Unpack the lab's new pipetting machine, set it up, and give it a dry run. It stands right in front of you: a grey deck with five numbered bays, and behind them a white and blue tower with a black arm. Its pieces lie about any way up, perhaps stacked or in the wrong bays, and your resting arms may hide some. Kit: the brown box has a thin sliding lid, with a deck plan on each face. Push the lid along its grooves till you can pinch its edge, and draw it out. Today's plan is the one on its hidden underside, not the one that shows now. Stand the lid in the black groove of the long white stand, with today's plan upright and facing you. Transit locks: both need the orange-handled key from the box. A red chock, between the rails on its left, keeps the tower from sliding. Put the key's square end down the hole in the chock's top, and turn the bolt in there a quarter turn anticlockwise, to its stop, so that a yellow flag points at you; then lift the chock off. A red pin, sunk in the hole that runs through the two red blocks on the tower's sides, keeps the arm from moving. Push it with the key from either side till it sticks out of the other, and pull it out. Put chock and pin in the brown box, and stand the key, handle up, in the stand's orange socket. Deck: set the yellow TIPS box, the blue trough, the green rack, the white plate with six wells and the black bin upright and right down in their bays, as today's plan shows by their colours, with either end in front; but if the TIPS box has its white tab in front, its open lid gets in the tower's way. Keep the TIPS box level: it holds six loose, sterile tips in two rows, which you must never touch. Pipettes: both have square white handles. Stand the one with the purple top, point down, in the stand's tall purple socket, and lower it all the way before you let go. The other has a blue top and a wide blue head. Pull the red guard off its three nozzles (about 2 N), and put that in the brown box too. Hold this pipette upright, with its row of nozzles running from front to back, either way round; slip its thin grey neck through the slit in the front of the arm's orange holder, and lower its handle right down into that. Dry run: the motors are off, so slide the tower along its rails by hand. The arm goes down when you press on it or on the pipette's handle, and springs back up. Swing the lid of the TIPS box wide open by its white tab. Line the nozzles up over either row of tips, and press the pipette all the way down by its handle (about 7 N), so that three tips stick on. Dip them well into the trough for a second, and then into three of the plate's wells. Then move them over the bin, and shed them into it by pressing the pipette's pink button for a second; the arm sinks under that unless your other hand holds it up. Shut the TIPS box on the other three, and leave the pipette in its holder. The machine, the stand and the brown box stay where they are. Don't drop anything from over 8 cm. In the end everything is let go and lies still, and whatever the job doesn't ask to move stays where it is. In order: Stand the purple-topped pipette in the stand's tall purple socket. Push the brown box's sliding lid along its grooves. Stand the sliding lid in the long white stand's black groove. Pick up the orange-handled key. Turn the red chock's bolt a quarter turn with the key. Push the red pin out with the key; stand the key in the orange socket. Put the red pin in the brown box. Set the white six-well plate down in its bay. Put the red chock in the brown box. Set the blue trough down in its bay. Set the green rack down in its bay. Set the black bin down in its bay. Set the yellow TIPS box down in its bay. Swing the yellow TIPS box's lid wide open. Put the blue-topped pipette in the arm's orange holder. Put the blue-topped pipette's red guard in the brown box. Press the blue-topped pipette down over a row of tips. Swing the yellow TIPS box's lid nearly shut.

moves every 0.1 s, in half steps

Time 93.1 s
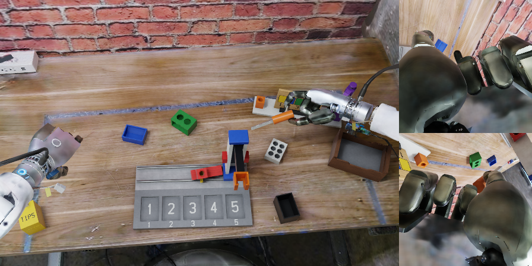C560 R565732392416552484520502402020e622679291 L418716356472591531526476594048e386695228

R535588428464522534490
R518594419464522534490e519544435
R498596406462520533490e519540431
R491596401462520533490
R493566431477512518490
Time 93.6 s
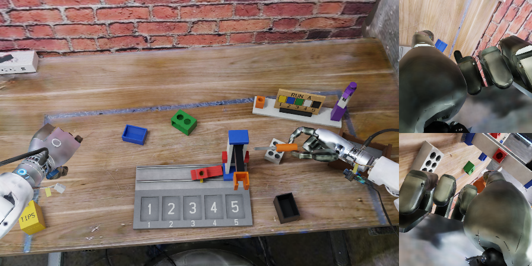C560 R567750375403521491504478403020e625687279 L418716356472591531526476594048e386695228

R496536466490502505490
R500502496
hold
hold
hold
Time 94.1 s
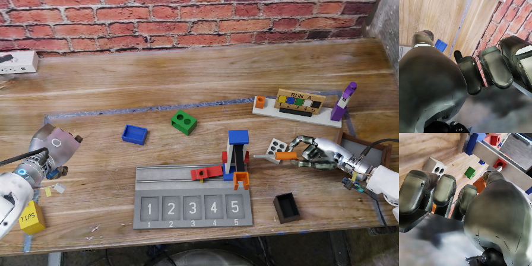C560 R567752373402520491504476403020e625688277 L418716356472591531526476594048e386695228

L541508509500500478460
L583516518499500456460
L603522521498500448476
L603520521498500448494
L605518523498500448500
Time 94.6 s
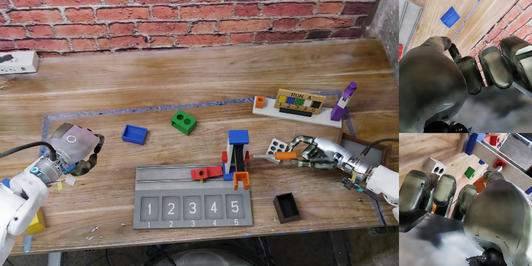C560 R567752373402519491504476403020e625688277 L439719360508595530515469594000e391703231

L605520523498500448500
L607520521498500446500
L607520521496500446500
L609520522496500446500
L609518522496500448500
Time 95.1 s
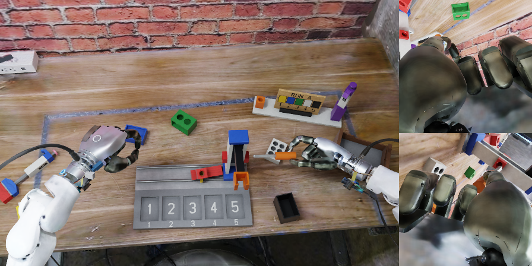C560 R567752373402519491504476403020e625688277 L462723365546584528501468595000e402716234

L609520522496500446500
L609520522498500446500
L611522520498500446500
L613520520496500446500
L613520520496500446500
